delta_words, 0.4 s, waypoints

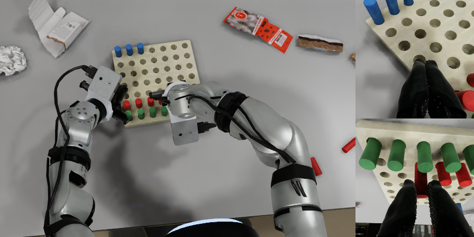R -5 907 374, -9 92 39, -98 -1 -21, 12. L -123 939 405, 41 60 69, 86 1 -51, 0. Camera 963, 0 94 34, 100 0 0

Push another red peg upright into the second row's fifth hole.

R down 7 away 1 tipaway 0 close 12 L down 8 near 6 tipnear 2
